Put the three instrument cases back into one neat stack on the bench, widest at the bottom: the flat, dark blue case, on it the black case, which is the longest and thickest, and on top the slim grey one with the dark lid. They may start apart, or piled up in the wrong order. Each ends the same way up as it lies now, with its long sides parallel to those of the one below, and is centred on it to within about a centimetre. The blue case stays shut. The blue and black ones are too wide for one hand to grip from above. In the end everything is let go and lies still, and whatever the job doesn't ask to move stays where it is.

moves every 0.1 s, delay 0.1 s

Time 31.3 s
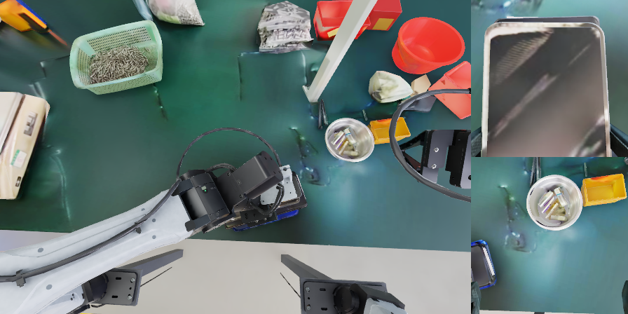C571 R579581281499588547600501500098 L521633270550586513525500403074

L501504499
L501503500
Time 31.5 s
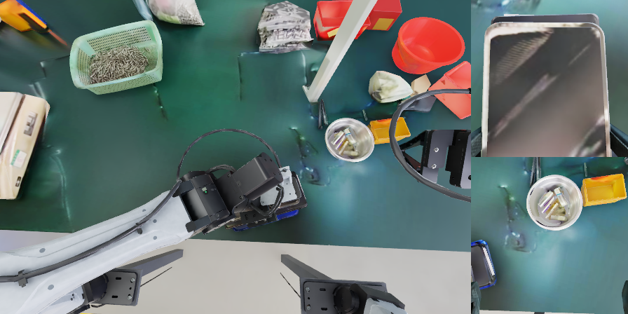C571 R579581281499588547600501500098 L521634270550585513525500403074

L501503500
L501503500
L501503500
L501503500
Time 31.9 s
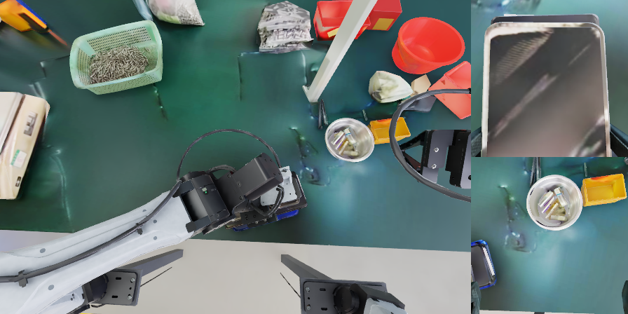C571 R579581281499588547600501500098 L521634270550585514526500403074

L500503500
L500503500
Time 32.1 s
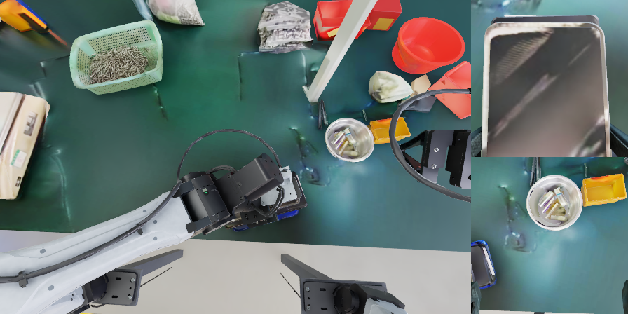C571 R579581281499588547600501500098 L521634270550585514526500404074

L500503500
L500503500
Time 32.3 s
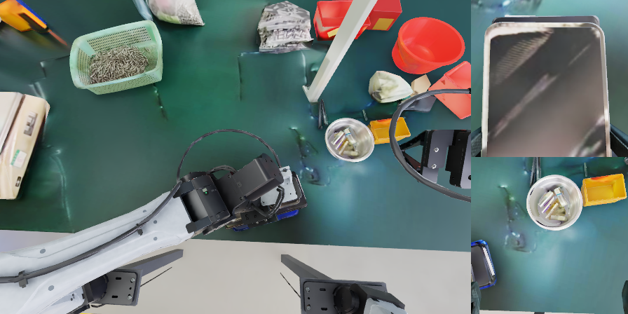C571 R579581281499588547600501500098 L521634270550585514527500404074

L500503500
L500503500
L500503500499500500525
L500503500499500500525
